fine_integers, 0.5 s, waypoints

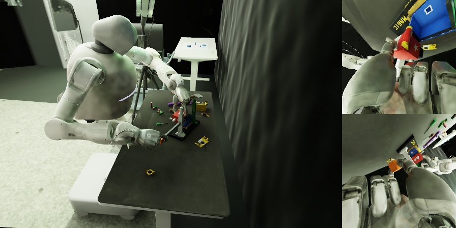R 356 -253 114, 35 55 -76, -85 52 -1, 18, tips -49 -82 193, -47 -107 193, -28 -80 96, -7 -84 89, 10 -90 78. L 451 0 129, -6 -36 -93, 86 -49 13, 59, tips -50 60 198, -49 132 198, -25 77 97, -6 79 93, 13 85 83. Camera 473 -1095 816, -6 84 -53, 100 7 0
35560,-25295,11447,-12196,21668,4345,1758,-4858,-8207,19303,-4713,-10710,19298,-2757,-7950,9618,-711,-8363,8892,999,-9006,7848,45074,-9,12945,24598,13991,-3462,5927,-4985,6045,19797,-4940,13163,19836,-2550,7702,9700,-613,7862,9275,1294,8475,8345

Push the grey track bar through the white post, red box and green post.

35987,-24610,11468,-12197,21684,4310,0,-4871,-8184,19316,-4713,-10709,19298,-2757,-7950,9618,-714,-8367,8888,999,-9006,7848,45104,6,12955,24588,13992,-3466,1684,-4981,6042,19797,-4938,13160,19836,-2552,7705,9696,-611,7859,9279,1286,8487,8334
